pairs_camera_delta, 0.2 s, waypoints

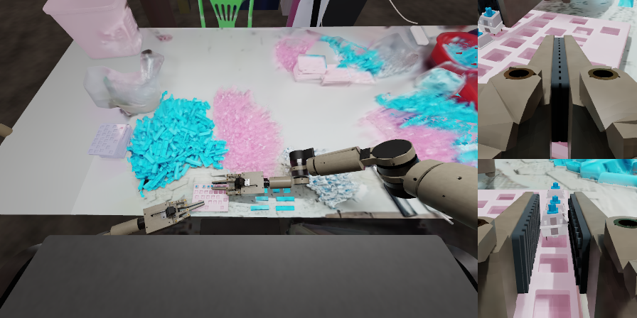R -87 102 623, -98 7 17, 0 -91 41, 14. L -143 166 602, 91 -24 33, 37 85 -39, 0. Base. Head 0 66. Camera 640, -1 -41 -91

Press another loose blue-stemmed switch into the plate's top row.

R: position x=+0 y=+1 z=+0 rotation rx=-1.3 ry=+0.7 rz=+0.5 grip=-5 | L: position x=+0 y=+0 z=+0 rotation rx=-0.1 ry=+0.0 rz=+0.0 | base forward=+0 left=+0 turn_left=+0.0 | head pan=+0.0 tilt=+0.1
